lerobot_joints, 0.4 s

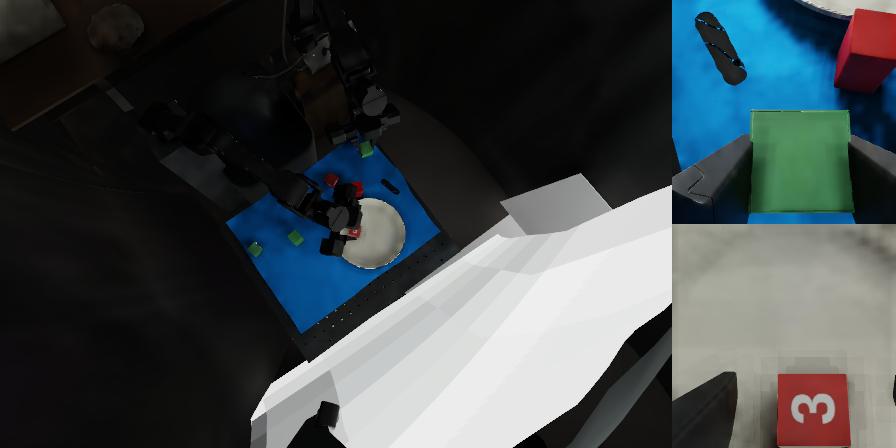R joints 23 144 128 -35 -12 -15, 572 26 66, 49 43 -76, 67 -75 0, 54. L joints -10 96 70 -29 3 4, 421 169 115, 55 -15 -82, -26 -97 0, 26. Camera 681 -114 1046, -15 10 -98, 58 82 0
{"right_j1.pos": 22.6, "right_j2.pos": 143.7, "right_j3.pos": 127.8, "right_j4.pos": -34.7, "right_j5.pos": -12.1, "right_j6.pos": -15.0, "right_grip.pos": 63, "left_j1.pos": -9.6, "left_j2.pos": 95.8, "left_j3.pos": 69.7, "left_j4.pos": -29.1, "left_j5.pos": 3.3, "left_j6.pos": 4.3, "left_grip.pos": 30}

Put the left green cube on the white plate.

{"right_j1.pos": 22.6, "right_j2.pos": 143.7, "right_j3.pos": 128.6, "right_j4.pos": -35.6, "right_j5.pos": -12.1, "right_j6.pos": -15.0, "right_grip.pos": 63, "left_j1.pos": -9.6, "left_j2.pos": 95.6, "left_j3.pos": 70.8, "left_j4.pos": -30.4, "left_j5.pos": 3.4, "left_j6.pos": 4.4, "left_grip.pos": 22}
